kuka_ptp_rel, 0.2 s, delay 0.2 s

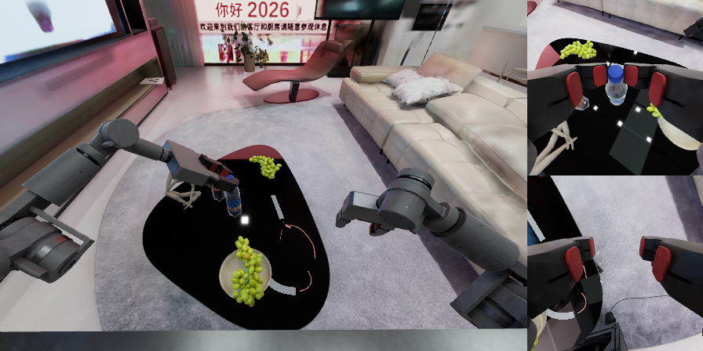R joints 144 -76 34 93 28 -106 -109, 634 -367 147, 41 -13 -90, -32 -95 0, 106. L joints -144 -84 125 -60 -56 64 35, 798 122 247, 39 -61 -69, -87 -49 -6, 6. Torso joints 272. Base. Camera 132 -1 843, 76 -1 -65, -1 -100 0

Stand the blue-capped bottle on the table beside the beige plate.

L: PTP_REL {A1 1.14, A2 -0.15, A3 1.42, A4 -5.25, A5 1.65, A6 1.10, A7 -4.27}
L: GRIP(0.0)
